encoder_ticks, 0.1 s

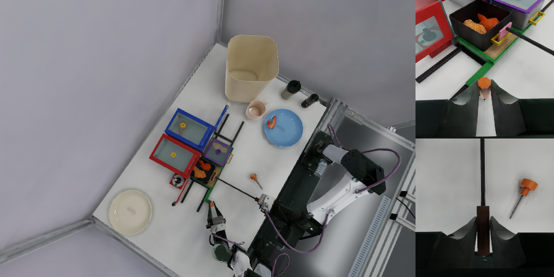R joints 84 111 80 -47 47 75, 139 71 79, 75 6 -66, 8 -100 0, 18. L joints 2 100 10 78 45 8, 317 200 63, 72 -68 -15, -68 -73 0, 16. Camera 405 95 986, 10 -15 -98, -84 -54 0
3007,3311,2954,1509,2580,2898,18,2067,3185,2163,2933,2555,2140,16

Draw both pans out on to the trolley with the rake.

3015,3310,2956,1496,2580,2912,0,2067,3185,2163,2933,2555,2140,9
